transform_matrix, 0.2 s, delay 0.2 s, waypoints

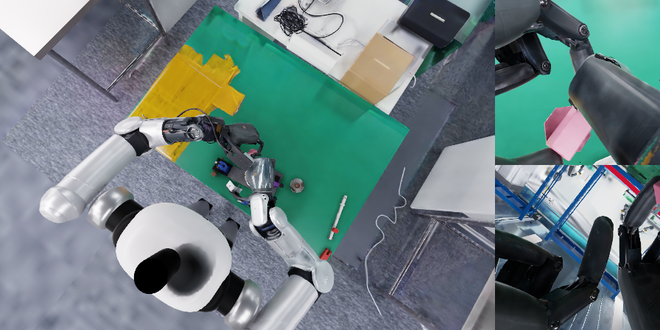R 416 -41 329, 76 0 -66, 45 73 52, 33, tips 77 129 63, 55 133 144, 33 96 74, 11 104 76, -12 113 68. L 424 2 297, -22 -55 -81, -77 61 -20, 30, tips 47 -126 89, 4 -136 149, -10 -96 73, -31 -98 75, -50 -97 68. Camera 291 -68 1117, 11 7 -99, 59 -80 1
right matrix: -0.476 0.450 0.756 0.416 0.684 0.730 -0.003 -0.041 -0.553 0.515 -0.655 0.329; gripper: 0.033; thumb: 0.077 0.129 0.063; index: 0.055 0.133 0.144; middle: 0.033 0.096 0.074; ring: 0.011 0.104 0.076; little: -0.012 0.113 0.068
left matrix: -0.603 -0.768 -0.216 0.424 -0.577 0.607 -0.546 0.002 0.550 -0.205 -0.810 0.297; gripper: 0.030; thumb: 0.047 -0.126 0.089; index: 0.004 -0.136 0.149; middle: -0.010 -0.096 0.073; ring: -0.031 -0.098 0.075; little: -0.050 -0.097 0.068

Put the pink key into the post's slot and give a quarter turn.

right matrix: -0.474 0.449 0.757 0.419 0.686 0.728 -0.002 -0.027 -0.552 0.518 -0.653 0.318; gripper: 0.032
left matrix: -0.600 -0.772 -0.208 0.424 -0.582 0.600 -0.548 0.002 0.548 -0.208 -0.810 0.297; gripper: 0.021; thumb: 0.048 -0.126 0.090
